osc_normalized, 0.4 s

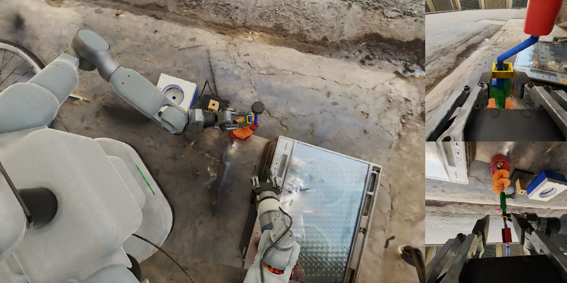R 456 -225 417, 40 58 -71, -83 56 0, 39. L 538 -53 343, 82 -50 -27, -52 -85 -2, 33. Camera 319 -126 1253, 6 9 -99, 83 -56 0

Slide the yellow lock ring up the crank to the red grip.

[0.000, 0.000, 0.000, 0.000, 0.000, 0.000, 0.22, 0.076, 0.115, 0.130, 0.110, -0.068, 0.000, 1.00]
